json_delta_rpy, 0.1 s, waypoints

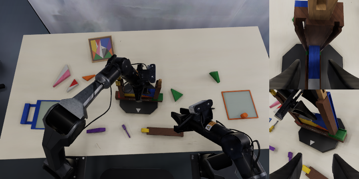R 180 -156 224, 56 54 -63, 40 -84 -36, 38. L 316 -53 144, -5 -51 -86, -100 8 1, 34. Camera 7 6 907, 37 0 -93, -3 -100 -1

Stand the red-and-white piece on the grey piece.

{"right": {"position": {"x": 0.4, "y": -0.1, "z": -0.3}, "rotation": {"roll": 0.0, "pitch": 0.8, "yaw": -0.2}, "grip": 0.39}, "left": {"position": {"x": 40.6, "y": 30.8, "z": 89.9}, "rotation": {"roll": -3.1, "pitch": -5.7, "yaw": 9.5}}}
